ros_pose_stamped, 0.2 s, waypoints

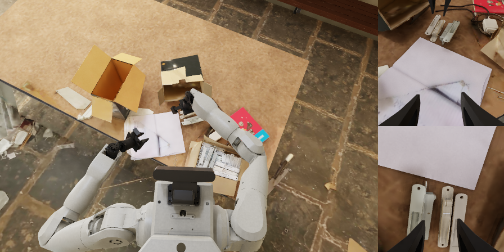R 650 34 126, -5 22 -97, 88 48 7, 34. L 445 251 206, 56 -63 -53, -74 -67 2, 45. Camera 50 -6 1447, 36 0 -93, 5 -100 1
right_pose: {position: {x: 0.6505, y: 0.0342, z: 0.1257}, orientation: {x: -0.506, y: -0.855, z: -0.083, w: 0.076}}
right_gripper: {position: 0.0342}
left_pose: {position: {x: 0.4448, y: 0.2512, z: 0.2064}, orientation: {x: 0.803, y: -0.349, z: 0.439, w: 0.202}}
left_gripper: {position: 0.0447}

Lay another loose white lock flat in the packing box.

right_pose: {position: {x: 0.6727, y: 0.0419, z: 0.1247}, orientation: {x: -0.523, y: -0.845, z: -0.083, w: 0.068}}
right_gripper: {position: 0.0357}
left_pose: {position: {x: 0.4447, y: 0.2512, z: 0.2062}, orientation: {x: 0.803, y: -0.349, z: 0.439, w: 0.202}}
left_gripper: {position: 0.0452}
